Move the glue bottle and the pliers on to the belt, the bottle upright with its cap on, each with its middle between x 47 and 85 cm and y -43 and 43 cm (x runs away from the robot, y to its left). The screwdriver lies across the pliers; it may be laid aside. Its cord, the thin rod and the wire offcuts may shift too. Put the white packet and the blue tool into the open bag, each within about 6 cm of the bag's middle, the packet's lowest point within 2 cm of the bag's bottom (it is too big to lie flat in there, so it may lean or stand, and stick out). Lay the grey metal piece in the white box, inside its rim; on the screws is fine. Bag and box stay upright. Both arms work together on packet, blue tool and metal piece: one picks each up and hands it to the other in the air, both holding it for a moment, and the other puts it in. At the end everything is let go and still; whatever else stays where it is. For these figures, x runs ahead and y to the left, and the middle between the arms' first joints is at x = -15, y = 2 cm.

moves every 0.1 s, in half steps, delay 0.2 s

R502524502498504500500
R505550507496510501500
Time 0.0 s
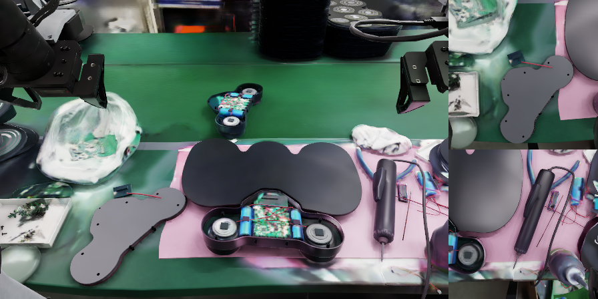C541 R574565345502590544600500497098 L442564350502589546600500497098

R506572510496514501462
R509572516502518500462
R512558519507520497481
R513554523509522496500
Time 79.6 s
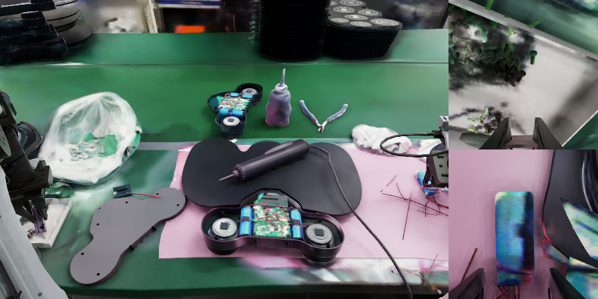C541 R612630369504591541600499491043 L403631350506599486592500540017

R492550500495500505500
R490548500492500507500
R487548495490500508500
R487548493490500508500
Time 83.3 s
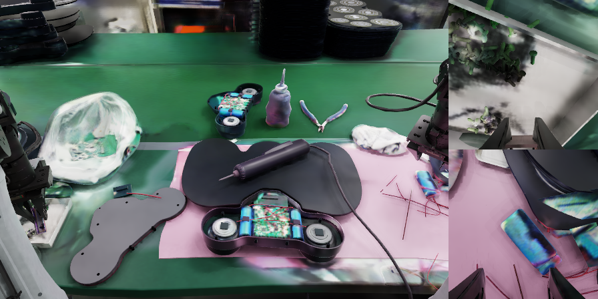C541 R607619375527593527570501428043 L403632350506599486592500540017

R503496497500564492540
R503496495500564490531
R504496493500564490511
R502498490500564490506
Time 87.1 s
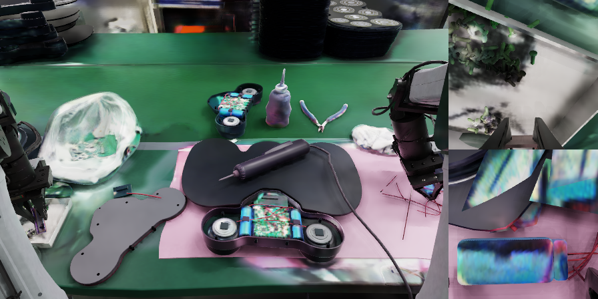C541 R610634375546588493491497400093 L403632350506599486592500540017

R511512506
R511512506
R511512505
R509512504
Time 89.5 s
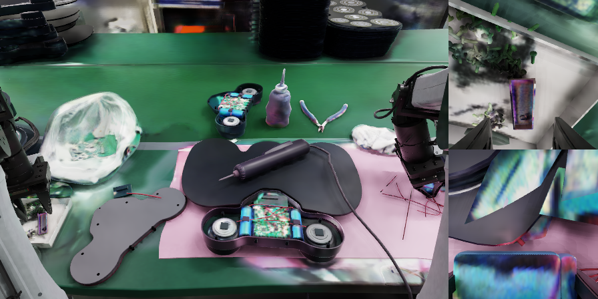C541 R612636376548588496492500400072 L402628351505599487592500540043

R468404497 L559410509525512491500
R469394501 L565432510523512489500
R459378511507494506490 L570448516525514487500
R446372511510488510490 L573460514526516485500
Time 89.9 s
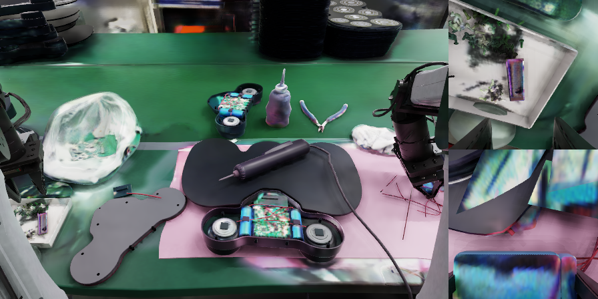C541 R610634374545589492492496400072 L404616354504600495592498538043

R444376510512488513490 L567466513523516487500
R431382514514480521490 L571458524534518487523
R419394515514472530490 L574454535539518488523
R432412510511476523490 L559462529535516489511
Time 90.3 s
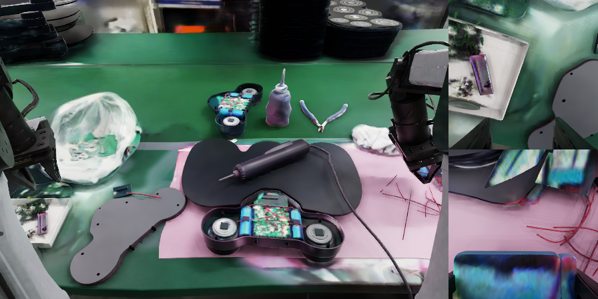C541 R604624376541591496497497400072 L413610356509600503594490533049

R426412512512472527490 L562460536537516490500
R419408515514468530490 L563462539539518488500
R431412514513474523490 L556470533535516491500
R425404516517470526490 L561466538539518490500
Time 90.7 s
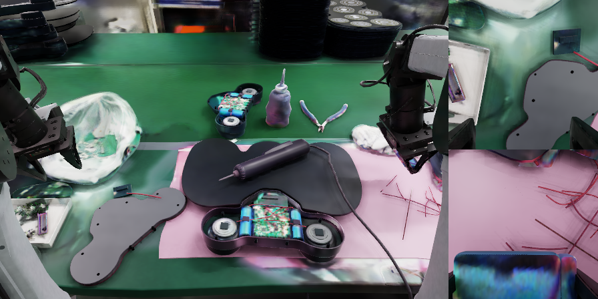C541 R595619378528596501508498400072 L421606359515598514595482526065

R415402514518468531490 L562464542541520489500
R430410511515474526490 L553470536535518489500
R422410511516470528490 L559470540539520488500
R413410512519466533490 L563472541542522487500
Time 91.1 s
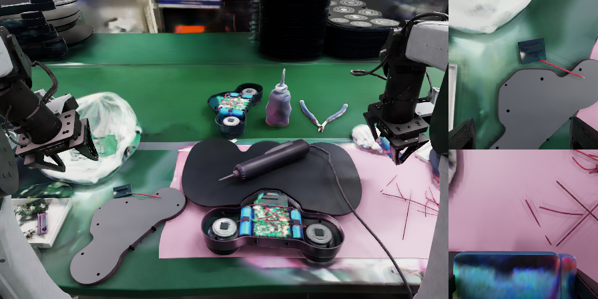C541 R585615381514599506521503402072 L429603362520595524595475517065

R401414513520460537490 L574472543546528486500
R392416515524458540490 L579466550551530485500
R390418517526456541490 L580464555553530483500
R390420517528456541490 L580464555555530483500
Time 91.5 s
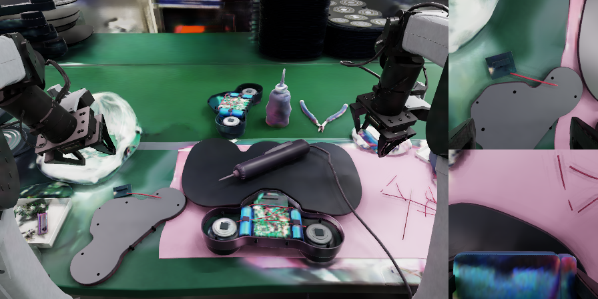C541 R575611383498599510533510406072 L438602366528590533595468506065

R391418519530456541490 L580462555555532483500
R390420523532458542490 L580460555555532483500
R390420525534458542490 L580456555557532482500
R389422529536456543490 L581456553557534482500
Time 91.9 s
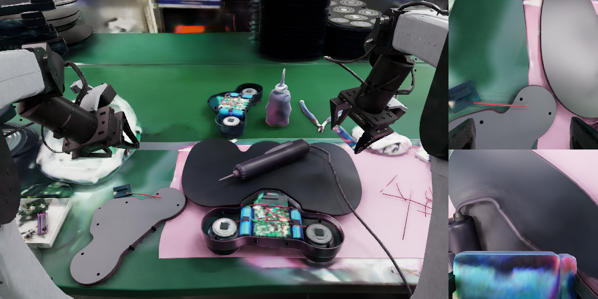C541 R562610384477597512547522415072 L449602371540581543591461489065

R390426533537456545490 L579452548555534482500
R390428535537456545490 L579450548555534482500
R389436537539458546490 L579454548553536481500
R389444539537458547490 L580460544551538481500
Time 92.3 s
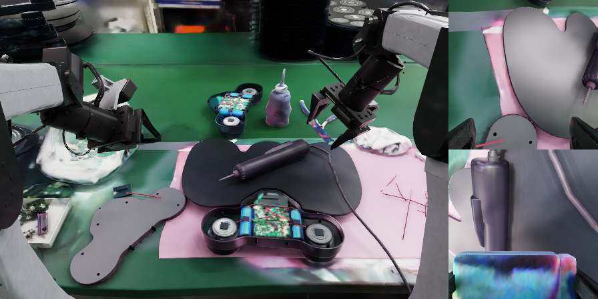C541 R548606385457590513556537426072 L459601377552570549586457471065

R389452537537458547490 L578468544549538480500
R390454535536460549490 L579476540547540480500
R390448535538460549490 L578478536545540481500
R390442535540460552490 L579472534547542482500
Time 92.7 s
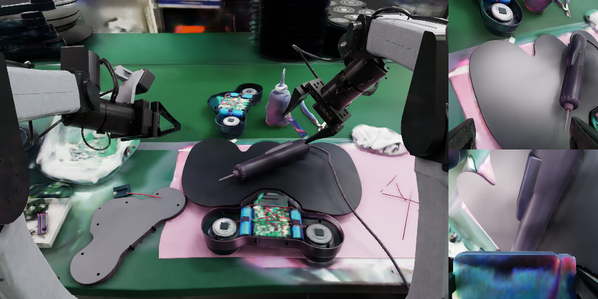C541 R535605388439578512559555441072 L470598383564557552577457452065

R390442535540460552490 L579470532547542482500
R397442532540462550490 L575466531547540482500
R419440525534472540490 L558462525542532485500
R428438521533474538490 L548454523542528487500
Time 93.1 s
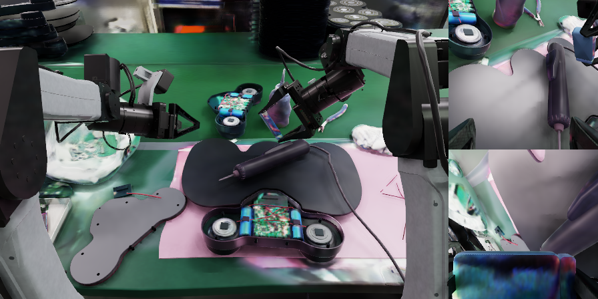C541 R521605392423564507555571457072 L480600387576545547565458436065

R436436521531476536490 L540450523542524487500
R438438521530478533490 L540452523539524488500
R443444516526480530490 L536456520537522490500
R452446512523484526490 L530456515533518491500
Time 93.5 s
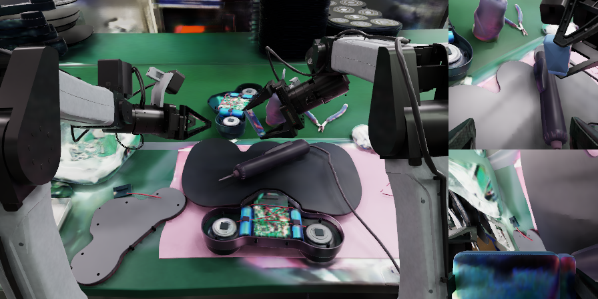C541 R513604394415553504549581469072 L486600390582537543556460427065

R459444511521486525490 L526458512530518492500
R461444512521486523490 L526460512528516492500
R461446512521486523490 L526464512526518492500
R459448511521484523490 L526466510526518492500
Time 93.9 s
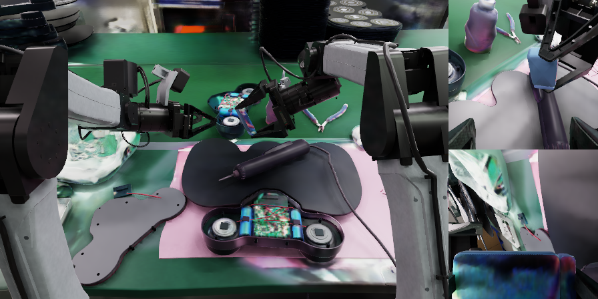C541 R509604395412547502545585474072 L489599391585533541552464422065

R457450509520484523490 L526464510526516492500
R463450508518486520490 L523464507526514493500
R471450502514490520490 L519464506524512493500
R476450499513492517490 L515466505522512495500
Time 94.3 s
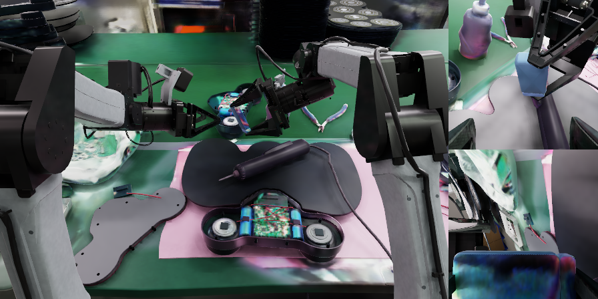C541 R506604396410543500542588480072 L491599393587530539548465420065

R480450500511492515490 L513468505520510494500
R480452500511492515490 L514468503520510494500
R480452500511492515490 L512468503519510496500
R482458498508494512490 L510474502515508495500
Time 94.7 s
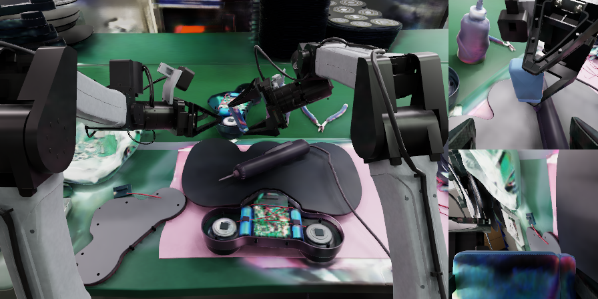C541 R505603397409541499541589482072 L492598393588528539547467418065

R487472495504496509490 L508480502513506497500
R495482497 L504488501508504500500
R500488500 L502496500
R502490500
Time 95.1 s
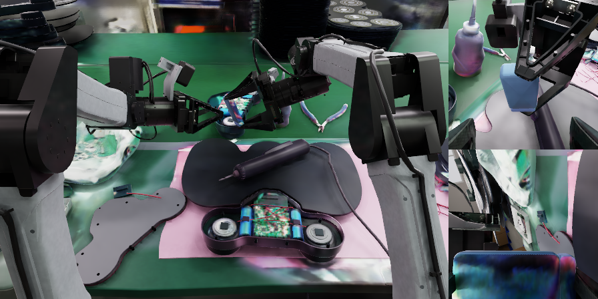C541 R502599397407536498536592485072 L493595393590524537543471415065

R502492502 L498504500
R502492502 L498506500
R503494503 L498506500
R503494503 L498506500
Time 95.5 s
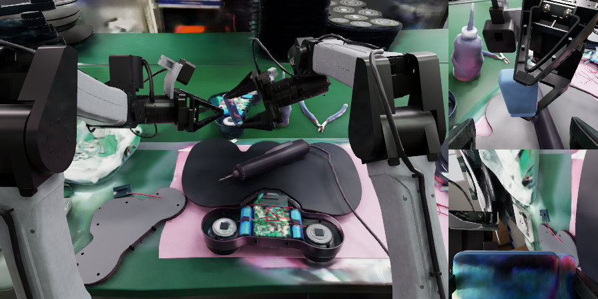C541 R502598396407535497535592485072 L493594393590523537542473414065

R502494502 L498504500
R502494502 L498504500
R502494502
R502494502
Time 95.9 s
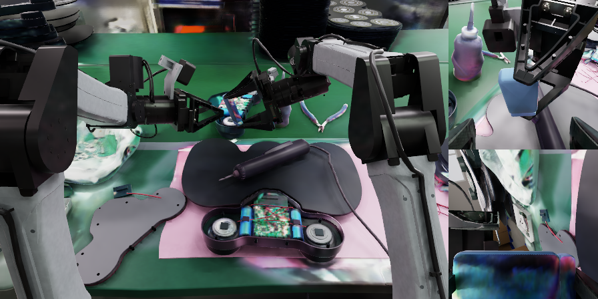C541 R502598396407535497535592485072 L493594393590523537542474413065

R502494500
R502494500
R500494500
R500494500
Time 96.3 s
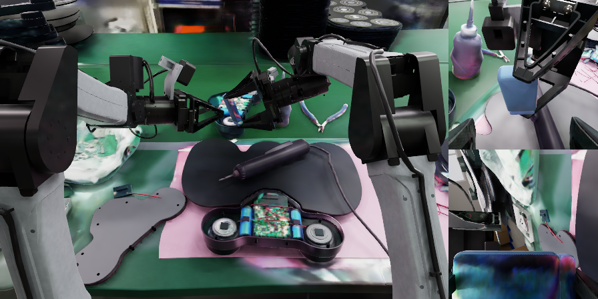C541 R502598396407535498535592486072 L493595393590524537542472414065

R500496500
R502496500
R502496500
R500496498 L518506510
L533510516
L543514520
L533506518
R502508500 L524498522504494499500
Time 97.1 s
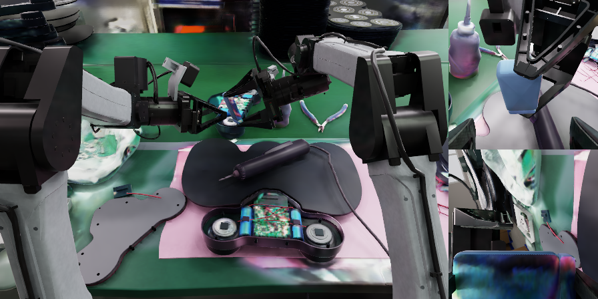C541 R502597396406535498535593487072 L496596394590525535541471414065

R500510500 L517492524506492499500
R500510500 L521492523506494499500
R500508500 L522494519506496499500
R502508500 L518496518504496499500
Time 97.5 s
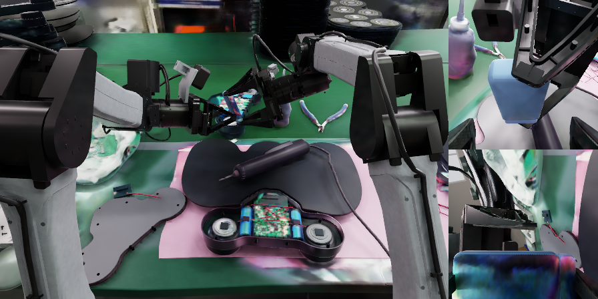C541 R502596396406535498535593487072 L500598395590525535541470414065

R502508500 L517496518504494499500
R500508500 L517496518506494499500
R500508500 L515494518506494499500
R500508500 L511492515506496499500
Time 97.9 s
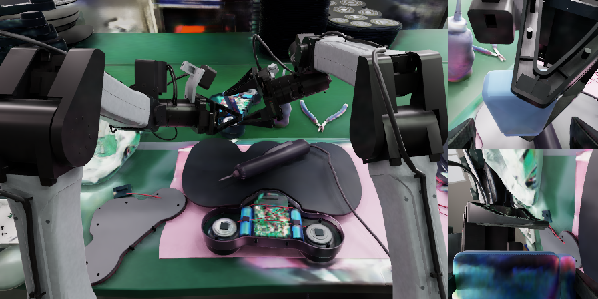C541 R502597396406535498535593487072 L503599396590526535541470414065

R500508500 L505490513506496499500
R500508500 L501488513506496499500
R500506500 L502490511506496499500
R500506500 L502490511504496499500
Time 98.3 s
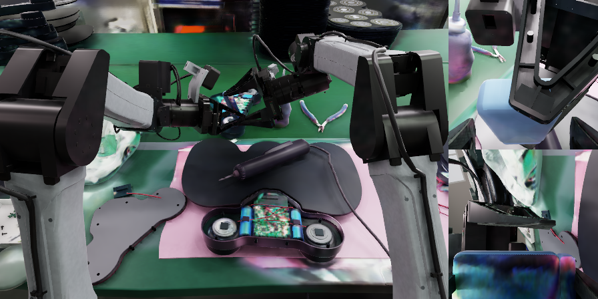C541 R502597397407536498535593487072 L505600397590526535542470414065

R500506500 L502492509
R500506500 L503494507502498498460
R500506500 L502498502502498500460
R500506500 L502500502502500500467
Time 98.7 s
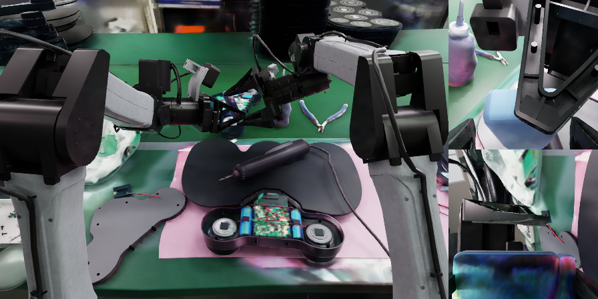C541 R502597397407536498535593487072 L505599398590525536543471414056

R500506498 L498500502502498500484
R500506498 L497500503502498500485
R500506498 L498500502502498500485
R498506498
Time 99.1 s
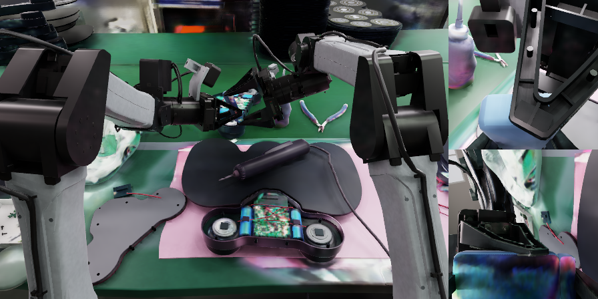C541 R502597397407536499536593487072 L505598398590524536542472414029

R500504498
R500504500
R500504500
R498504500
R498504500
R500504500
R500504500
R500504500
R500504500
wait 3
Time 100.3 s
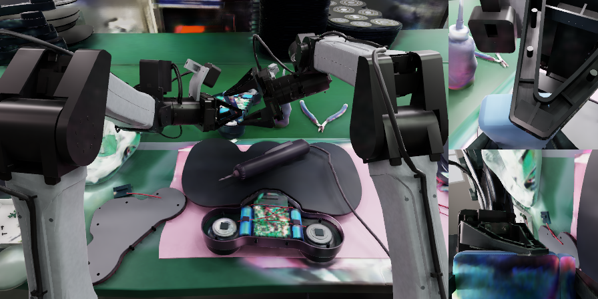C541 R502597397407536499536593488072 L505599398590524537543472414029

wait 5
R500500500500500500526
R502500498500500500526
R504498499500500498519
R504490499 L501502496
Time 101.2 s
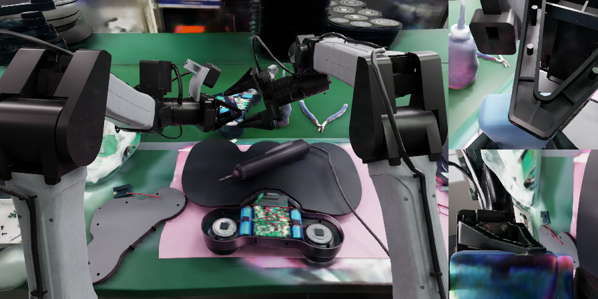C541 R502598397407536498535593487087 L505599398589524538543473414029

R527478500 L472498486494500501490
R549468503506500499500 L446492478491498502490
R553468501508500500500 L442490473489498502490
R569478503520496494500 L429492476482488506490
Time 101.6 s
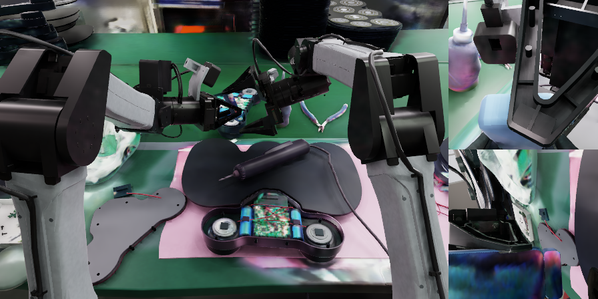C541 R502599396407536497536592484097 L505598399589524538544474414029

R572488499527490488500 L429498480475482509490
R573502502539486480500 L424508483466474513490
R576514498542484475500 L414518491462466516490
R577520496547482472500 L411520495459460518490
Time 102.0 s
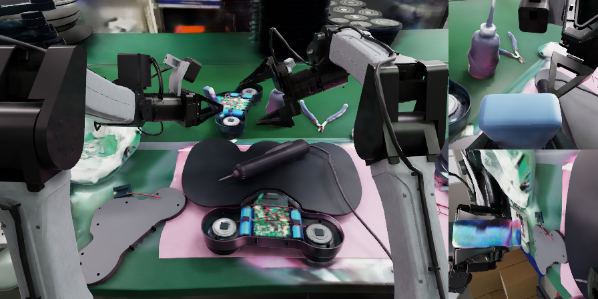C541 R513595400408538500538592492097 L493596399585528545552471420029

R575520502550482468500 L410516499461460520490
R575522502552482467500 L409506502463458520490
R576520507554482467500 L407496504465458519490
R578518509556480467500 L405494502463458518490
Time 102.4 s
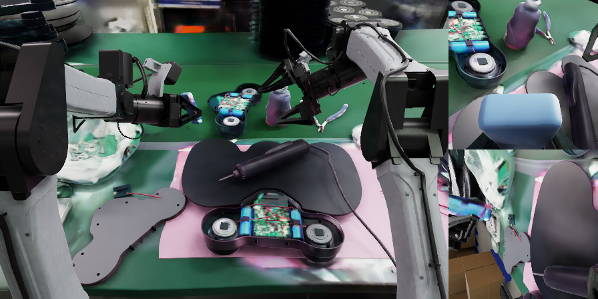C541 R524599401412548504548587512097 L480600400572544554569464438029

R579512513559480466500 L404496499462456516490
R580502518563480465500 L404498497461456518490
R580498520567480464500 L405504493459456518490
R581486524570478462500 L405512493457458517490
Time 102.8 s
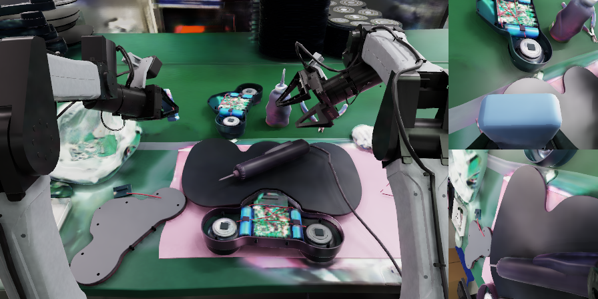C541 R535606402418557507557577530097 L466600403554558560584464459028

R582468528576478462500 L403520493455458519490
R584462535577476460500 L402534491451456518490
R585466531571474456500 L401548486449456519490
R587470534568472454500 L400550482447456519490
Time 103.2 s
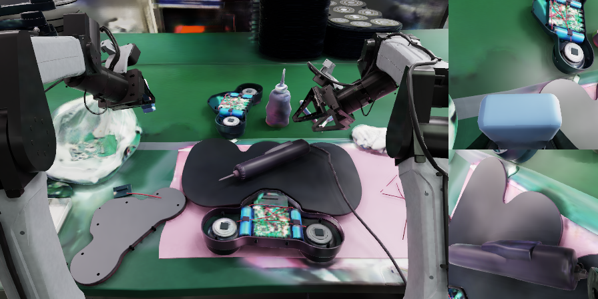C541 R546613403425565513562561548097 L452596406535570562593470481028

R587474532562472452500 L398544481449458519490
R590474530560470450500 L398540479449458519490
R591476532558470449500 L401538474448460521490
R593476535557468447500 L410540470449462519490
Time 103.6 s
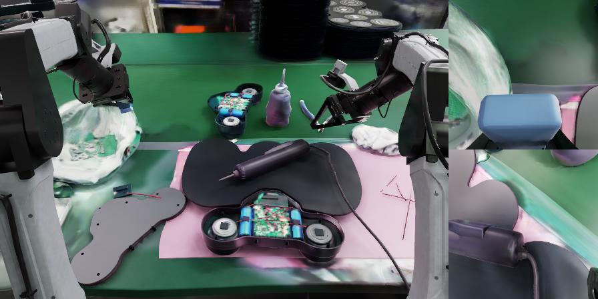C541 R558616406435573520564539566097 L438598409515582555598479505028

R594478537555468447500 L418542465451464518490
R590478538549468447500 L430570464454470514490
R584484535544470450500 L440592466459474511490
R575490533537474455500 L452602469461480508490
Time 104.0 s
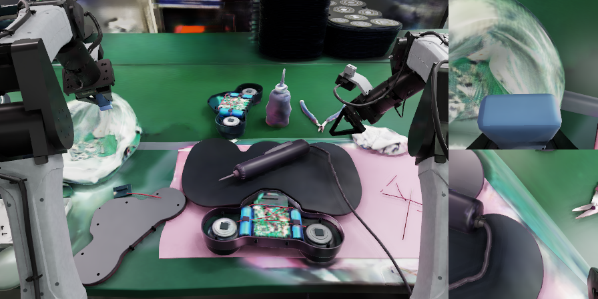C541 R569618408446580526559514579097 L425599412498589545597491524028

R570504526528476457500 L466606476471486504490
R570506528526478459500 L477596483479490502490
R568502527525480462500 L485586486485494501490
R556496525523484468500 L486574491490494500490
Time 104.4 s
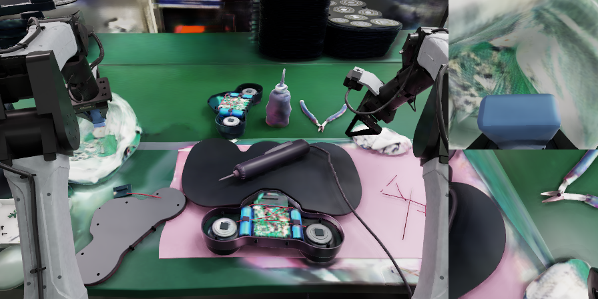C541 R578618410456584531550495586097 L419612411491594533595498532028

R552492524521486470500 L488572491490496500490
R548492523521486472500 L488570491490496500490
R546492523520488474500 L488570487490496500490
R544492524520490476500 L489568485488496499490
